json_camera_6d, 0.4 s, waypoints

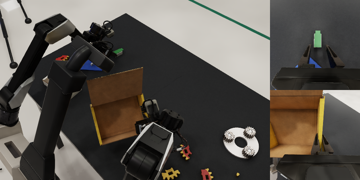R 38 93 994, -29 -40 87, 95 -24 21, 9. L -117 -205 1392, 59 10 80, 60 61 -52, 46. Camera 964, 0 -65 -76
{"right": {"position": [0.038, 0.093, 0.994], "rotation": [-0.126, -0.885, -0.448, 0.948, -0.241, 0.209], "gripper": 0.009}, "left": {"position": [-0.117, -0.205, 1.392], "rotation": [0.539, -0.790, -0.293, 0.604, 0.605, -0.518], "gripper": 0.046}}

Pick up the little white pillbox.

{"right": {"position": [0.038, 0.093, 0.994], "rotation": [-0.125, -0.886, -0.447, 0.948, -0.240, 0.210], "gripper": 0.000}, "left": {"position": [-0.110, -0.199, 1.408], "rotation": [0.542, -0.788, -0.291, 0.602, 0.606, -0.520], "gripper": 0.046}}
